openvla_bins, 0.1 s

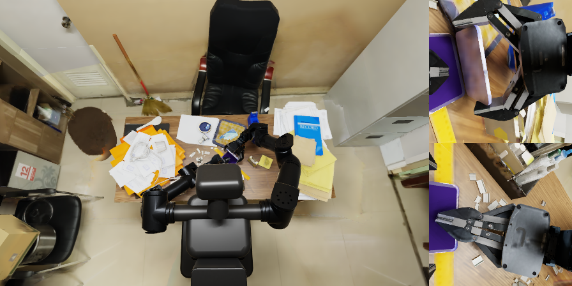R 109 92 1402, -39 68 62, -72 -65 26, 99. L 86 112 1413, 77 -26 58, 50 81 -30, 0. Camera 1388, 0 -35 -94

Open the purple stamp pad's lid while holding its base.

130 126 128 128 128 128 228 128 128 128 128 128 128 0
